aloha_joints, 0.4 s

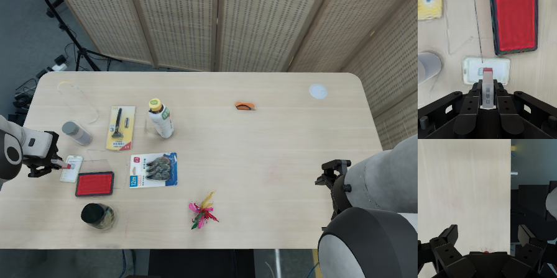R joints -1 -40 0 -154 -1 112 46, 324 -256 299, -3 -2 -100, -100 1 3, 85. L joints 23 14 3 -136 -1 149 73, 452 478 79, -1 0 -100, -100 2 1, 13. Camera 271 -16 770, 38 0 -93, 3 -100 1
[0.399, 0.244, 0.061, -2.371, -0.023, 2.602, 1.281, 0.15, -0.014, -0.706, 0.006, -2.682, -0.019, 1.949, 0.798, 1.00]

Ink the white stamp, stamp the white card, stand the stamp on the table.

[0.397, 0.297, 0.056, -2.372, -0.027, 2.661, 1.280, 0.00, -0.014, -0.706, 0.006, -2.682, -0.019, 1.949, 0.798, 1.00]
